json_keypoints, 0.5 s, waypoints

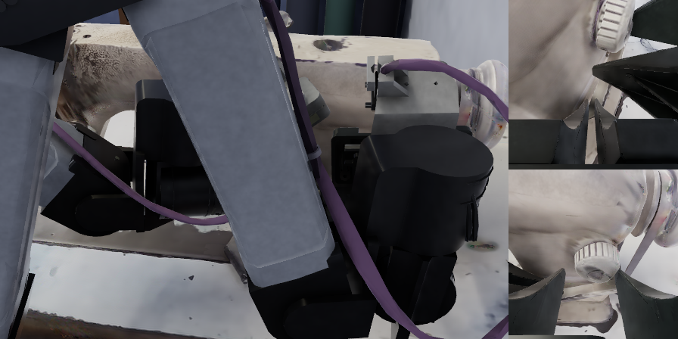R 250 -502 122, 100 -1 -1, -1 -99 11, 57. L 257 -457 71, 41 -90 -13, -91 -41 0, 7. Camera -191 -429 421, 82 12 -57, 14 -99 1
{"right": {"points": [129.7, -500.4, 123.1, 250.0, -463.1, 117.6, 249.3, -540.1, 125.8]}, "left": {"points": [208.3, -348.0, 87.4, 244.8, -462.0, 71.4, 269.0, -451.1, 71.4]}}

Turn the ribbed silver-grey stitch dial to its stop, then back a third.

{"right": {"points": [129.8, -505.0, 132.6, 250.1, -475.7, 108.4, 249.5, -537.6, 155.6]}, "left": {"points": [207.1, -343.8, 65.0, 243.9, -456.5, 42.0, 267.5, -445.8, 42.1]}}
